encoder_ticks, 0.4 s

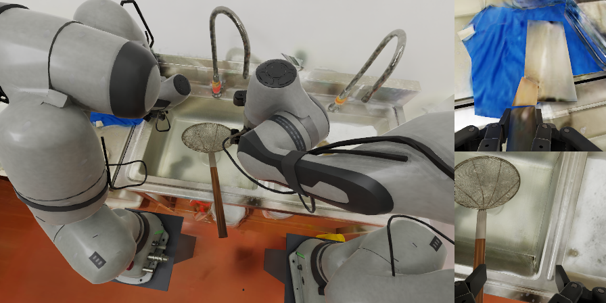R joints 43 -19 -2 -154 -5 140 33, 317 -35 404, 11 1 -99, 20 -98 1, 85. L joints -32 27 35 -137 65 151 -140, 492 434 238, 15 65 -74, 97 -23 -1, 33. Camera 6 0 1023, 40 6 -91, 14 -99 0
2543,1831,2025,298,1989,3637,2420,85,1683,2354,2441,494,2793,3769,454,33

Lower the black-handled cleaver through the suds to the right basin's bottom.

2543,1832,2025,298,1989,3637,2420,85,1675,2281,2444,470,2781,3724,494,0
